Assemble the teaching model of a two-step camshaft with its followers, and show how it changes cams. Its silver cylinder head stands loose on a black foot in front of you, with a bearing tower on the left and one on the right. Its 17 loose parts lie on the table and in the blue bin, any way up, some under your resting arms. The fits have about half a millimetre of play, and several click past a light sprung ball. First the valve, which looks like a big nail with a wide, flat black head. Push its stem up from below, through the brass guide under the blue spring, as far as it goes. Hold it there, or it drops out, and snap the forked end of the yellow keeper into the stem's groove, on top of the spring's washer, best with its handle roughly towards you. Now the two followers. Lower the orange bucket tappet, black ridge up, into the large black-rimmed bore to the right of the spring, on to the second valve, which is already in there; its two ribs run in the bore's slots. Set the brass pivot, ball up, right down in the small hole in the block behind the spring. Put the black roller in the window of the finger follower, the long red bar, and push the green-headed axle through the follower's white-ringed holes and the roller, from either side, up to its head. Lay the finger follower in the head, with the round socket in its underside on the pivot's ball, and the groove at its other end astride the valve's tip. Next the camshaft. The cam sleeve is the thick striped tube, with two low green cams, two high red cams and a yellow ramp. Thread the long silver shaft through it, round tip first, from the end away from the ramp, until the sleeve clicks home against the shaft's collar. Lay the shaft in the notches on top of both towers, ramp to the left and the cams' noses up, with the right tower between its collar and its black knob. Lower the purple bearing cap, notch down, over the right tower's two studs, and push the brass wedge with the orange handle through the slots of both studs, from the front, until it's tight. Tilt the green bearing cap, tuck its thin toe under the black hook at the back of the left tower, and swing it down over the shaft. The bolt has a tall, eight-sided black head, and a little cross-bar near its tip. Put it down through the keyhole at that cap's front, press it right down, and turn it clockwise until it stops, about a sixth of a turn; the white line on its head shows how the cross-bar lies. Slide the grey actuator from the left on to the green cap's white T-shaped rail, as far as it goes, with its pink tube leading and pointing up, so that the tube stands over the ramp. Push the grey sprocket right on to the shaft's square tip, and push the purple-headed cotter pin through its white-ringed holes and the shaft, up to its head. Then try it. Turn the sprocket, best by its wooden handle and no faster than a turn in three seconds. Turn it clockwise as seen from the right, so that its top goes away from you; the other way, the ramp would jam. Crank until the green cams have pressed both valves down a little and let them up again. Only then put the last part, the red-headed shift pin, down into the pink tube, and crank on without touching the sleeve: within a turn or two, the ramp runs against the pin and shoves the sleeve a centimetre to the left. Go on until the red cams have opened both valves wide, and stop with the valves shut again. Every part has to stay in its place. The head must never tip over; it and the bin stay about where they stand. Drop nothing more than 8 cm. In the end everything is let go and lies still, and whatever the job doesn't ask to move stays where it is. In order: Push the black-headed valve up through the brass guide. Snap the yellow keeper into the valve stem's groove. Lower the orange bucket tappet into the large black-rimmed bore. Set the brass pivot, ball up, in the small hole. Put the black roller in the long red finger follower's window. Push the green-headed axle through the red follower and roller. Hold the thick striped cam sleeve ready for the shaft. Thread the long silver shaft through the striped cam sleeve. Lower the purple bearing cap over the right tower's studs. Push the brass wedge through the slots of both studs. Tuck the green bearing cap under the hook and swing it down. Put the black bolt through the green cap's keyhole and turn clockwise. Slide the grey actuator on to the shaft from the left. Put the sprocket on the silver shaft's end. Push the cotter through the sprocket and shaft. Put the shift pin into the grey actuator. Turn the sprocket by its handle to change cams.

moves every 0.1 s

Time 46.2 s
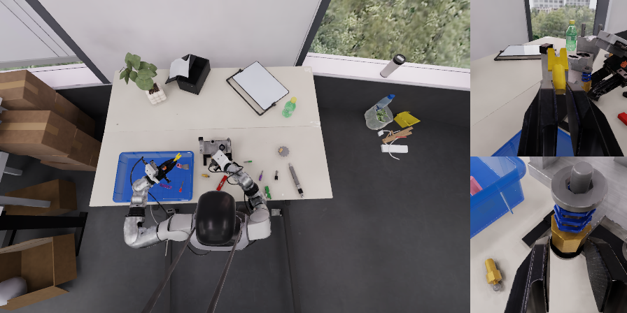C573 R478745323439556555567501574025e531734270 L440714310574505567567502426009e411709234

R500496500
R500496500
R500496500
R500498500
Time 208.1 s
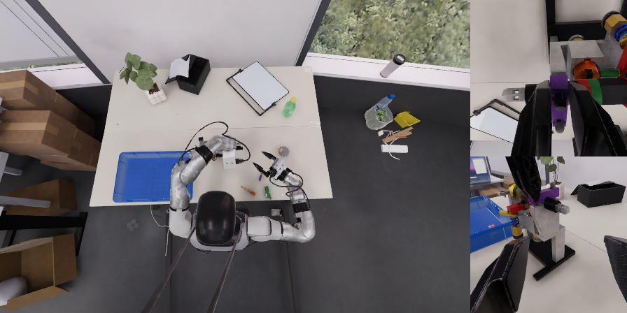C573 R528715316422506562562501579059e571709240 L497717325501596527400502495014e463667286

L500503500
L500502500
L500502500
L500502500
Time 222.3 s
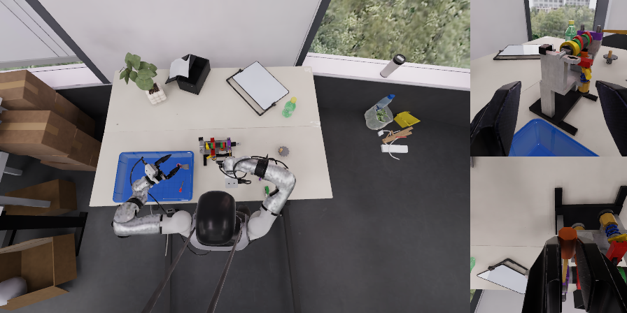C573 R499716306499596528400500493012e544670283 L440713310574505567567501426060e410685246

hold
R500500500
R501501501
R500501503
R500500504e497490495
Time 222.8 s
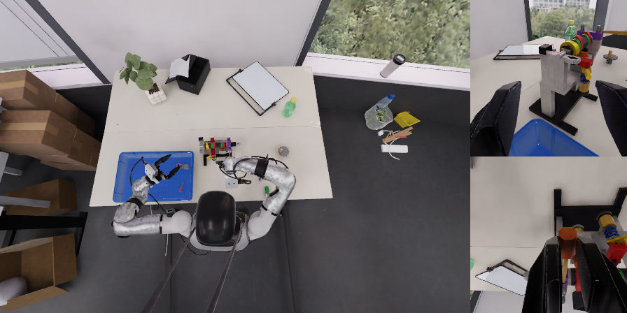C573 R498716306498596527400500493012e544670283 L440713310574505567567501426060e410685246

R500500505e496488494
R501501504
R502503504
R501501504
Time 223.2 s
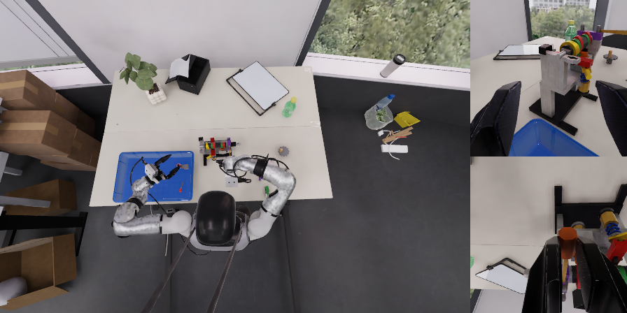C573 R499716308498596528400500493012e543667282 L440713310574505567567501426060e410685246

R500500503
Re497495498
Re497495498
hold
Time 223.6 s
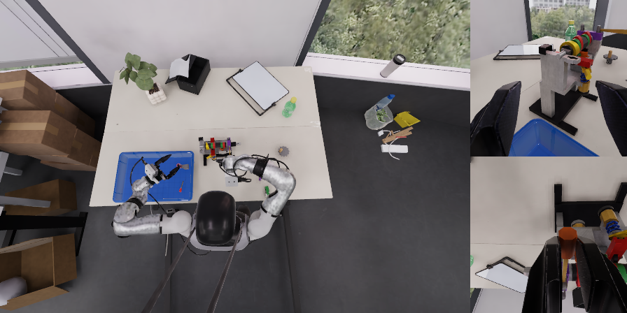C573 R499716308498596528400500493012e543666281 L440713310574505567567501426060e410685246

hold
hold
hold
hold
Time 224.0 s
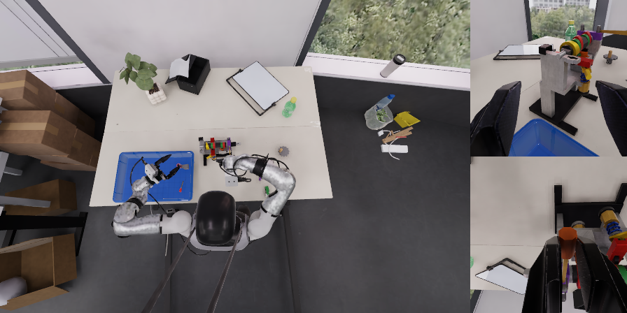C573 R499716308498596527400500493012e542666281 L440713310574505567567501426060e410685246

R500500506
R499500511
R499499515
R500500516
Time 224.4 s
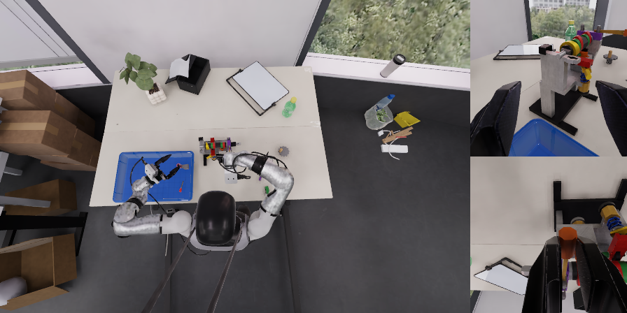C573 R498716311498596527400500493012e541667282 L440713310574505567567501426060e410685246

R500500517
R500500517e489497502
R500500512e490495500
R501500508
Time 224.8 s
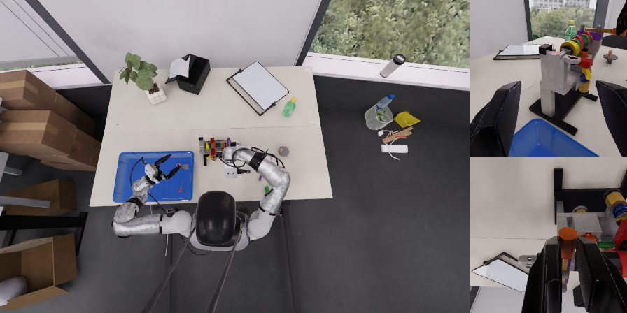C573 R498716316498596528400500493012e538666283 L440713310574505567567501426060e410685246

R501500504
R500499504
R500499503
hold
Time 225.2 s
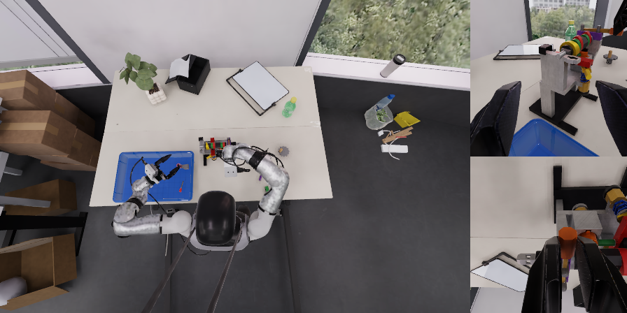C573 R498716317498596527400500493012e537666284 L440713310574505567567501426060e410685246

hold
hold
hold
R501500502
R501500503
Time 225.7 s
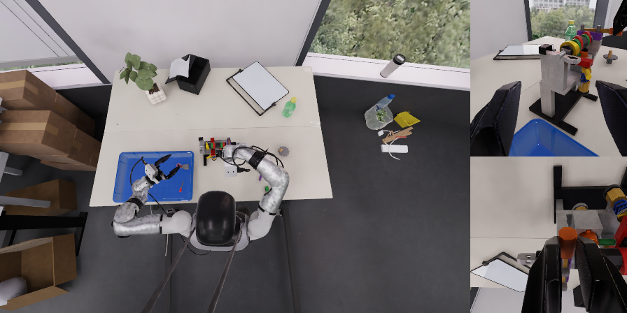C573 R498716318498596527400500493012e537667284 L440713310574505567567501426060e410685246

R500500504
R500500504
R500500504
R500500505501499499490
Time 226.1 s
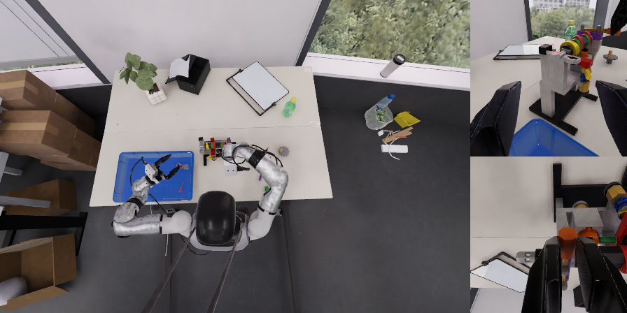C573 R497716319498596527400500493012e536667284 L440713310574505567567501426060e410685246

R500500505
R500500505e495496499
R500499504e495496499
R501500504
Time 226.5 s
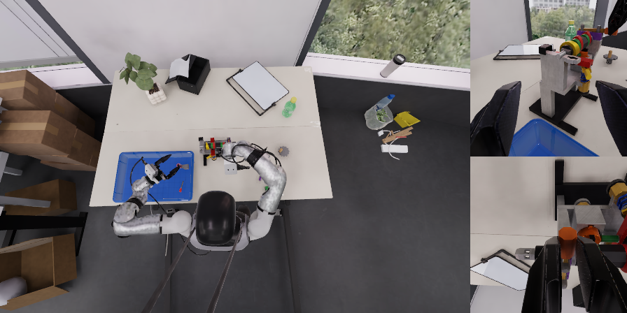C573 R498716320499596527400501492012e535666284 L440713310574505567567501426060e410685246

R500500504
R500500503
R501499503
R500500502
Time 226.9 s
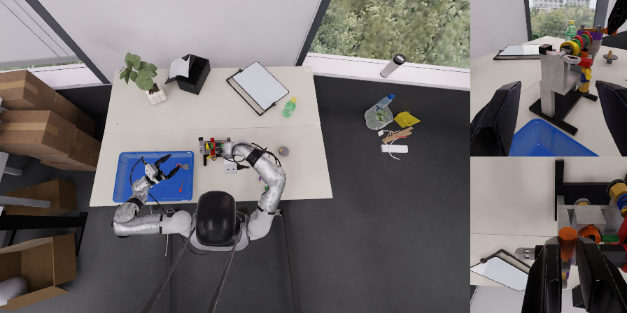C573 R498716320499596527400501491012e534666284 L440713310574505567567501426060e410685246

R500500502
R500500503
R500499502
hold
R500500500
R500500499500500500490
R500500498500500500519
R500500499500499500519
R501500498500499499515
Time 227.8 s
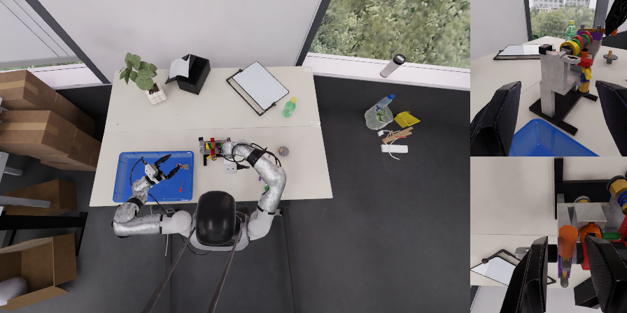C573 R497716321499596528400501493029e535666284 L440713310574505567567501426060e410685246

R501500498
R501500498
hold
hold
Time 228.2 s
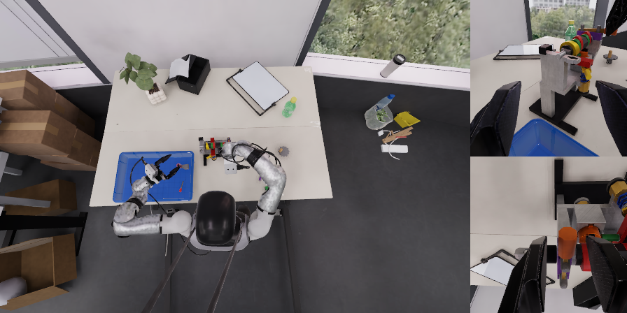C573 R497716320499596528400501492030e535666284 L440713310574505567567501426060e410685246

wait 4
R500498499
R500495498
R500490497
R499485495
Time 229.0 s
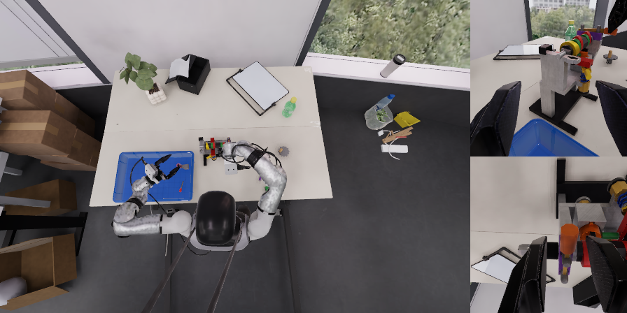C573 R498714320500596528400502491030e535665284 L440713310574505567567501426060e410685246

R499480494
R499477494
R499480490497499502521
R499484487495498503521e499489491
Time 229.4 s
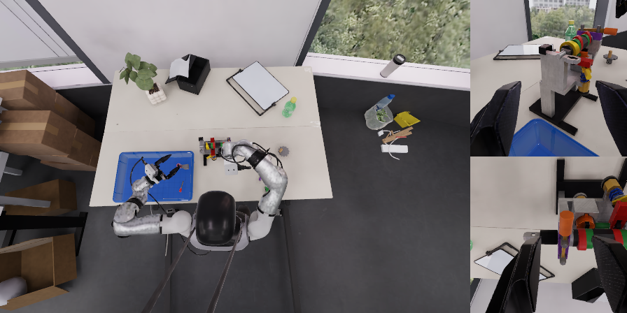C573 R498707317499596527400502490045e536663281 L440713310574505567567501426060e410685246

R506507469487492508511e518496491
R514529454479488513500
R523544444477487516500
R525545444481487516500
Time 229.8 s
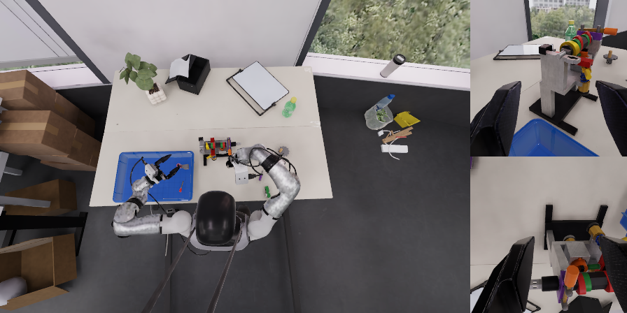C573 R504715303481598506403482483051e548665277 L440713310574505567567501426060e410685246

R534545451488493513500
R538545457493496510500
R544545466499499503500
R547546471501499497500
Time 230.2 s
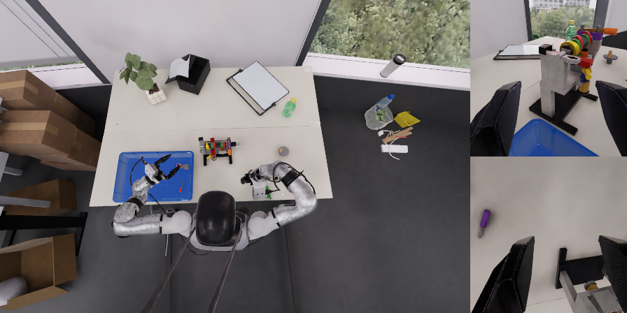C573 R519730289470595499406470485051e563674265 L440713310574505567567501426060e410685246

R550545476503499491500
R552544478503499487500
R549541481502497484500
R546537483500496482500
